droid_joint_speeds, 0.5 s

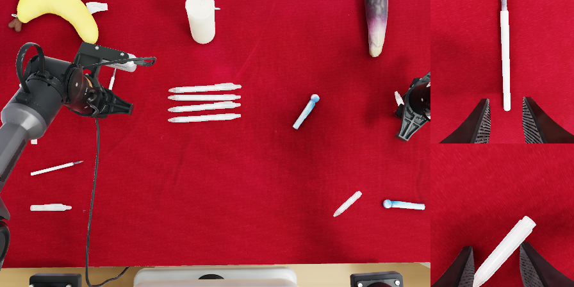R joints -15 123 -73 -3 44 111, 365 -392 17, -2 1 -100, -85 52 2, 34. L joints -13 122 -78 2 52 1, 377 221 45, -2 0 -100, -26 -97 0, 23. Camera 257 -10 853, 5 0 -100, -2 -100 -1

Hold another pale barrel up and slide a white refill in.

[0.00, 0.00, 0.00, 0.00, 0.00, 0.01, 0.78, 0.00, 0.00, 0.00, 0.00, 0.00, 0.00, 0.76]
